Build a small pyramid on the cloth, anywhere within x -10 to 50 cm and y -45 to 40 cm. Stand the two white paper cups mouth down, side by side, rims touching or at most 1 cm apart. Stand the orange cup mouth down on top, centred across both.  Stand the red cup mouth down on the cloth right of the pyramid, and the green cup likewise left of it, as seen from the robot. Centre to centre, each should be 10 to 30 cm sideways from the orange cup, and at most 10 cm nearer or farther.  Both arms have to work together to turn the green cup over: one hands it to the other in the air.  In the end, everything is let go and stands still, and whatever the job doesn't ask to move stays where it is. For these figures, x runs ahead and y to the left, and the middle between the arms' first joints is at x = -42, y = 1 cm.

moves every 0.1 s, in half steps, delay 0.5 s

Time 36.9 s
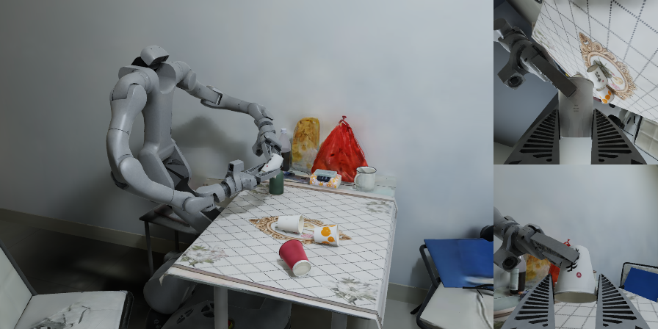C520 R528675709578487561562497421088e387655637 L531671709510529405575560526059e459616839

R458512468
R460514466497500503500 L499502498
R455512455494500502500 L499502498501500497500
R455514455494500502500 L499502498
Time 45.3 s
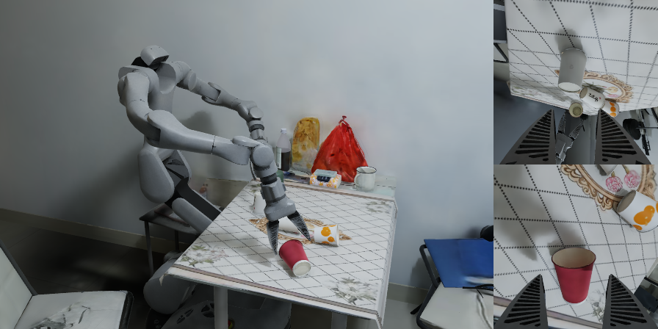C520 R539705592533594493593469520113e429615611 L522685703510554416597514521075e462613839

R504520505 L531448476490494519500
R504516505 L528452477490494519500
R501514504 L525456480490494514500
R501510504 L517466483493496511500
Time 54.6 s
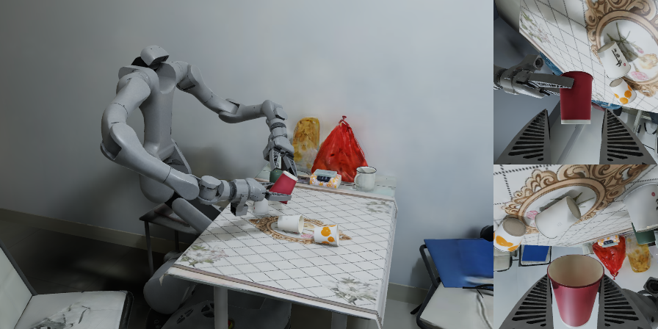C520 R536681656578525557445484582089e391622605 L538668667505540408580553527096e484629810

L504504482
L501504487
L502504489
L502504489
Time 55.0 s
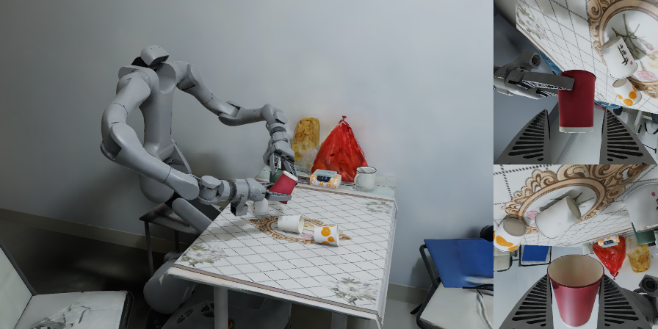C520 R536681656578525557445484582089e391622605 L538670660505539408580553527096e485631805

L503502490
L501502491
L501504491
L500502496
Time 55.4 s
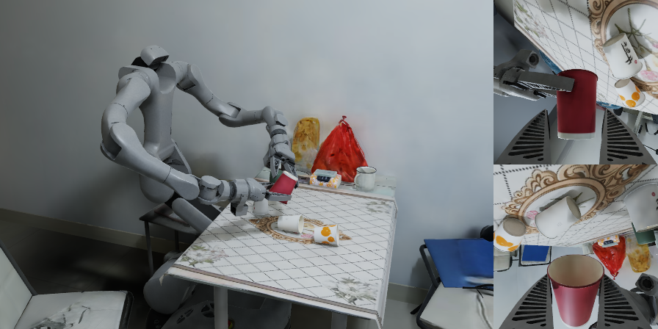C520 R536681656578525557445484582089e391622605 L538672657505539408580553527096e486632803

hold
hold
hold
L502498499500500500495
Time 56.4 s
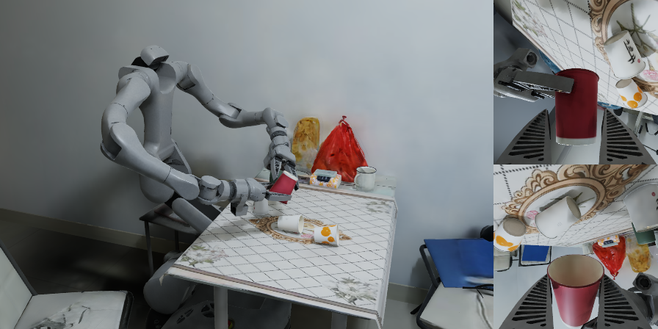C520 R536681656578525557445484582089e391622605 L539672655505539408580553527093e486632801

L500500500500500500492
L500500500500500500492
L500500500500502500492
L500498500500502500492
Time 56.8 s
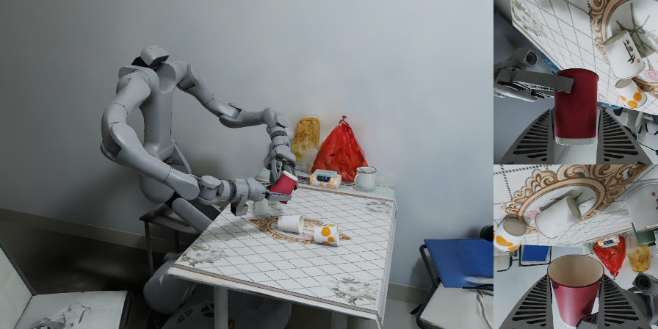C520 R536681656578525557445484582089e391622605 L539672655505539408580553527078e486632801

L498500501500500500495
L498500501500500500506
hold
hold
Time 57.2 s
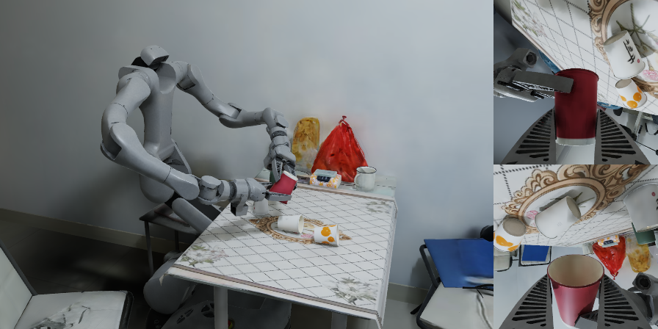C520 R536681656578525557445484582089e391622605 L539672655505539408580553527072e487632801

hold
hold
R497500499501500502522
R497500499501500502522
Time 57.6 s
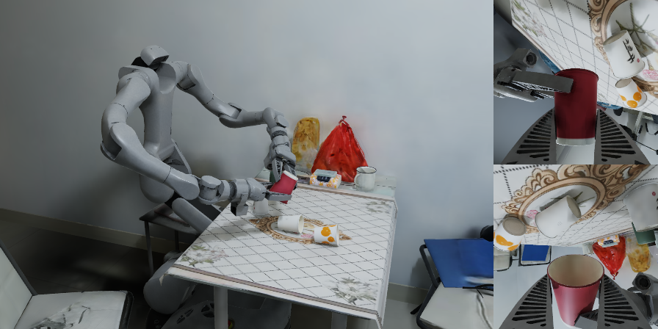C520 R536681656578525557445485582089e391622605 L539672655505539408580553527072e487632801

R497500499502500499514
hold
R474492482
R451484467
R461490470
R464488466501500502500 L496502500
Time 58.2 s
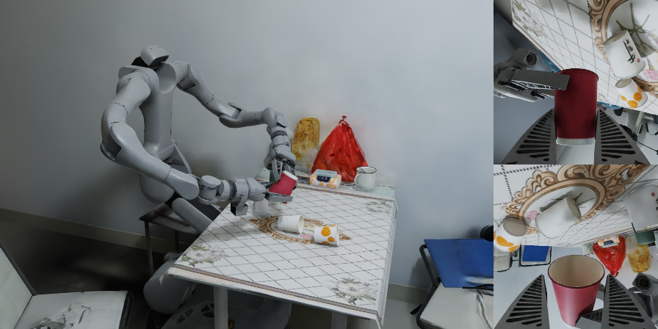C520 R536681656578525557445484582108e390621605 L539672655505539408580553527072e487632801

R457480458503498503500 L492504501501500497500
R457478452505500502500 L490506502
R481468447508496505500 L484510504502502493500
R503462444514492510500 L480514503502502489500
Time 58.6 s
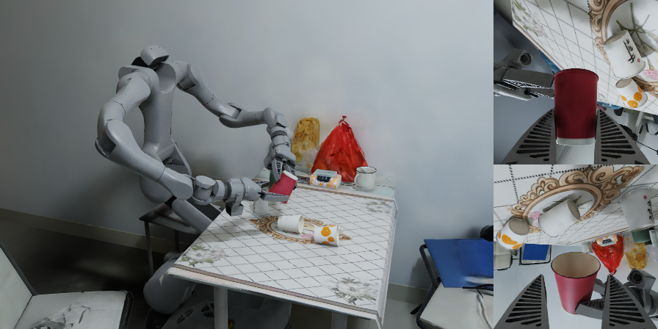C520 R530678652578525557445484582109e386618604 L539672655505539408580553527072e486632801

R516458441514494510500 L479516506502502489500
R521460447510498511500 L475518507503502486500
R523456447507500514500 L473518508505502483500
R523456447507498512500 L470518507503502486500
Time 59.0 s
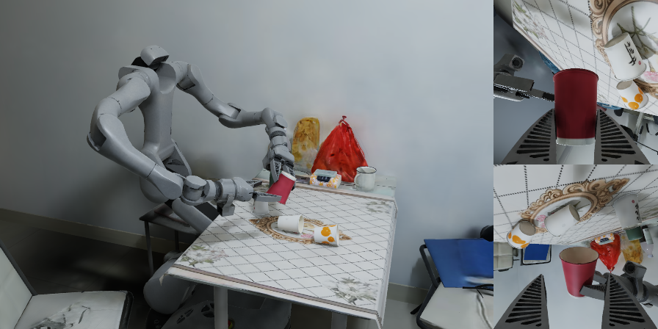C520 R522674644576524560443479580109e383614603 L536673656505539408582552526072e485633802

R527456447502502512500 L472518506503502486500
R534456447499508513500 L470520507503504486500
R533454450499508513500 L470518507503504486500
R529478453494514517500 L465520509504502482500
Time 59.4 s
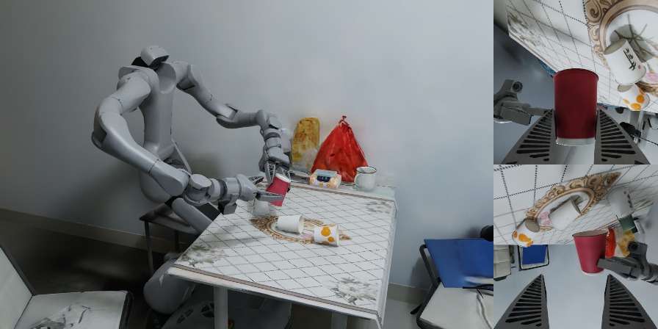C520 R525666632572526564444467576109e387612602 L531676657507541409586543526072e482634805

R528500462487520522500 L459524509505504479500
R518520479482524521500 L452526509505504479500
R510530492481526518500e473488497 L457524510505504479500
R504534500480526516500e474494499 L452524507505504479500
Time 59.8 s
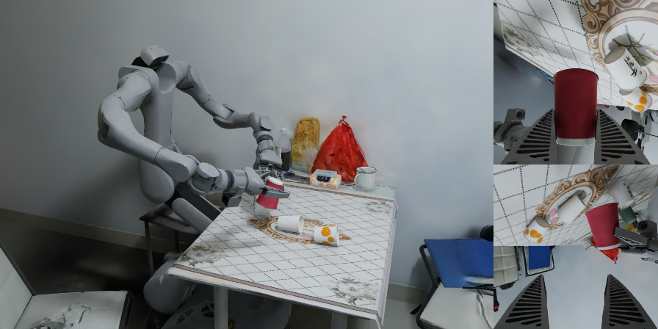C520 R530659623571531563449462577109e392610600 L525679658508542410590536525072e479635808

R494554507482526520500 L454524508505504479500
R500546506483528517500 L454522508503506480500
R508532505482528515500 L459522509504504482500
R509528507480526514500 L470532507503502486500
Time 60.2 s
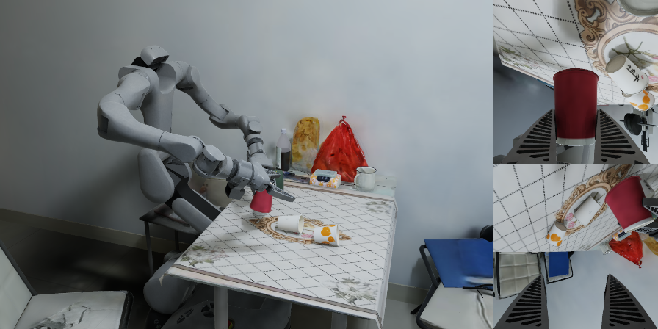C520 R537659615576548544469466589109e392605599 L516685659512544411595520523072e475637813

R512522510481524511500 L480540503501502491500
R509510512489514506500 L492528503
R507508512491510505500 L498526501
R506510504491514505500 L502528499
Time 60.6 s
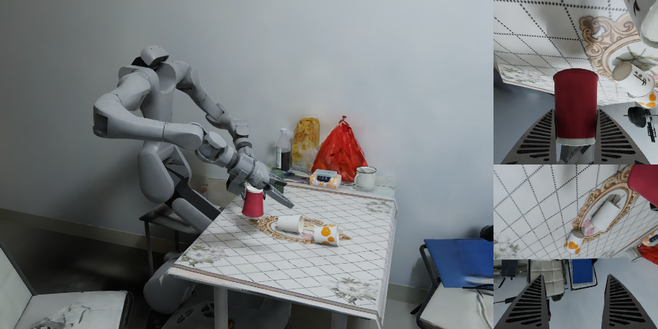C520 R538669615576562520494476597109e391605599 L507690661516546413598506520072e471637816

R509510512491512505500 L502526499
R507508508493510505500 L502520499
R503508509495506504500 L499514498
R503510508495506504500e516524509 L499512498
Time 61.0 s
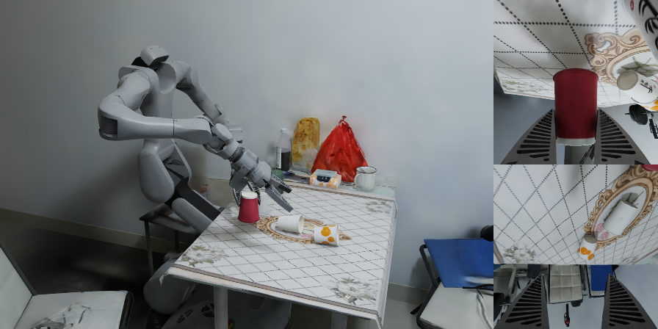C520 R539673615574567504507486599109e395607599 L504696662516546413598502520072e469639817

R503512508495508504500e519526510 L501510497
R495524510498508505500 L502508499
R498518507497506503500 L501508497
R502514506495506504500 L501508497
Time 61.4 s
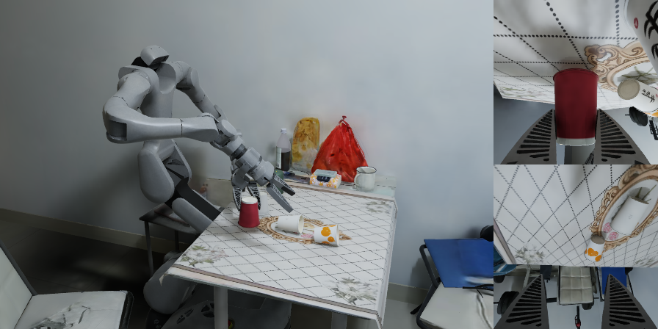C520 R541674615571570494516492598109e400610600 L504702662517546413598502520072e468640816

R502512506495506504500 L501508497
R500506506
R500504504
R499504503
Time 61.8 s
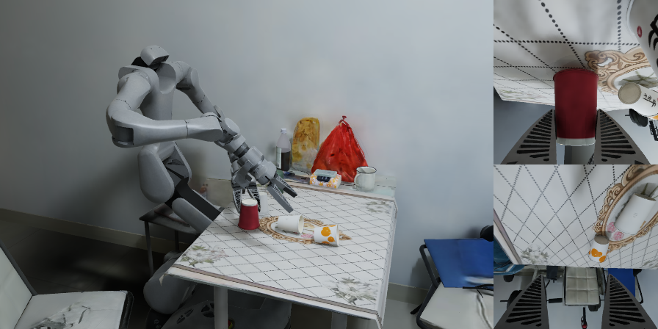C520 R542675615570571487522496597109e404613602 L504704662517546413598502520072e468640815

R499504503
hold
hold
hold
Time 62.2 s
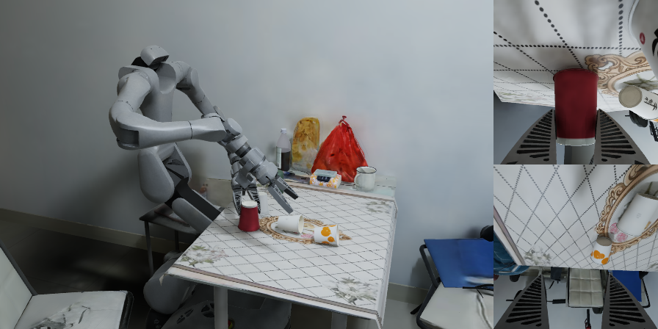C520 R542676615568571483525499597109e407615603 L504705662517546413598502520072e468641815

hold
L500498500499500498518
L501498502499500498518
L499500503500500500511
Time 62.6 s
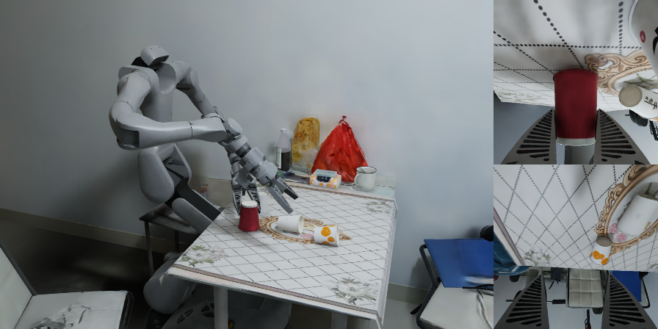C520 R542677616568571483525499597109e407615603 L504705662517546413598502520072e467641815

L501498502
L496476525
L490456548
L489444562503496501500
L488438564506494504500
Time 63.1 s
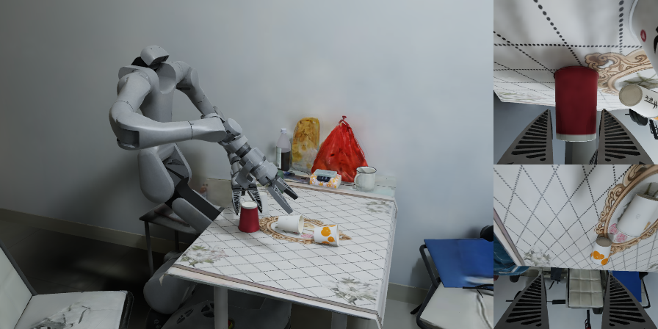C520 R542677616568571483525499597109e407615603 L504705662517545412598501520088e467640816

L500446540512484510500
L515460518516476513500
L526466497514474516500
L534474489513472517500
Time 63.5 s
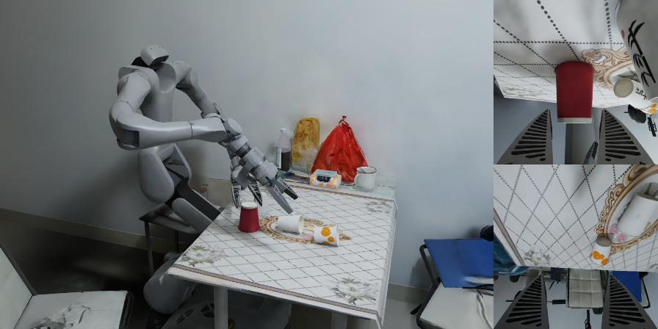C520 R542677616568571483525499597109e407615603 L504696669519545413598501521088e466636821

L539480484511472517500
L540488481510474520500
L543496478510474520500e532532409
L544500475509474518500e545512413
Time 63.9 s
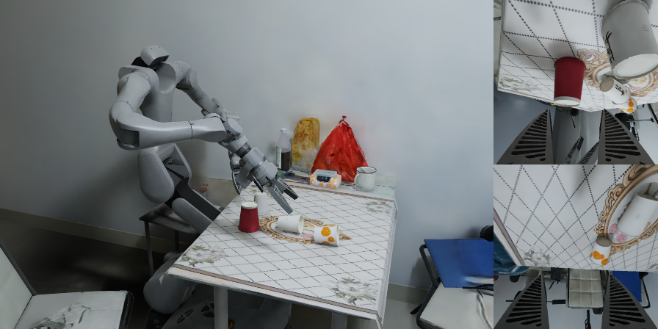C520 R542677616568571483525499597109e407615603 L507688675527556421593507537088e466636821

L554502478511474517500
L549504476510474520500
L546508474510474520500e556474432
L546508474510474520500e565458444
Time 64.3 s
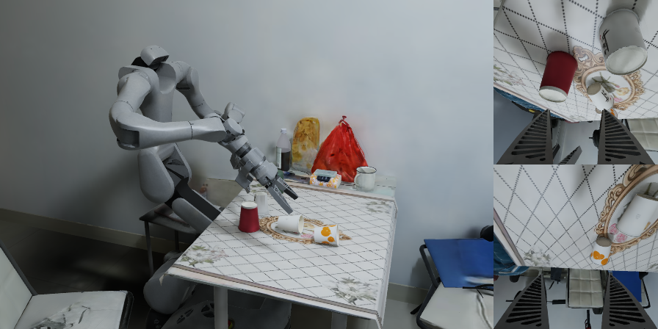C520 R542677616568571483525499597109e407615603 L515688673533567433581516556088e469645805

L562506483511472517500
L556506479511472517500
L558504485511472517500e595384469
L576492498509474512500
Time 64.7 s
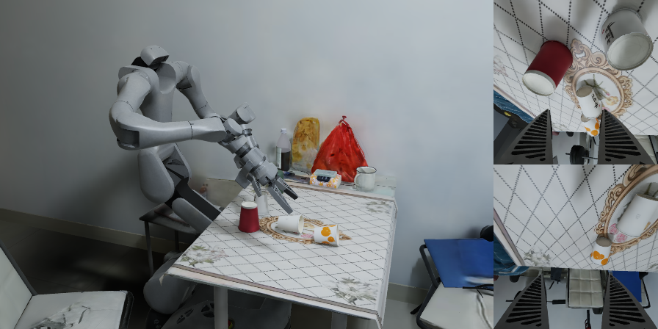C520 R542677616568571483525499597109e407615603 L523690670535576444569520570088e477646791

L556486494504484505500
L520502490501494504500e524458485
L507514491e521464492
L520508497
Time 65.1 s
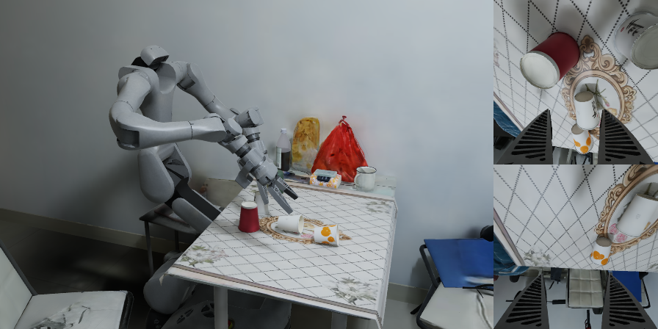C520 R542677616568571483525499597109e407615603 L530696666530586459550522584088e492632781

L511508496500496500500
L507510495
L505510496e513474495
L505510496e516468498
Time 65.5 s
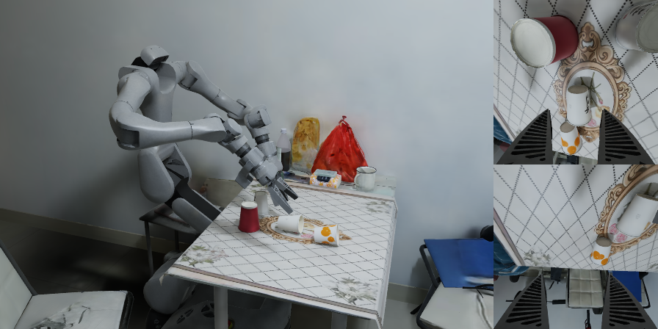C520 R542677616568571483525499597109e407615603 L536696664530588463544522587088e499622777

L516498498
L508502497
L502506499
Le507482495
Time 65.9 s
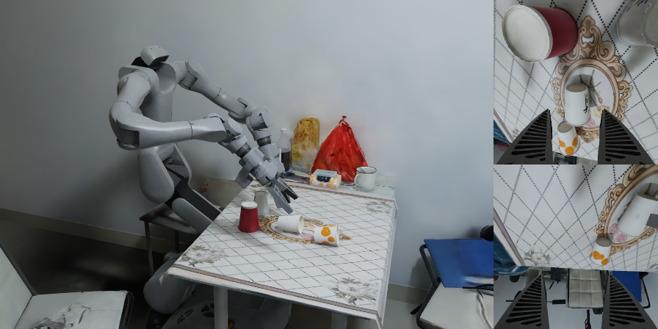C520 R542677616568571483525499597109e407615603 L537699663530588464542522588088e500620776

Le508482497
L508490499
L501494497
hold
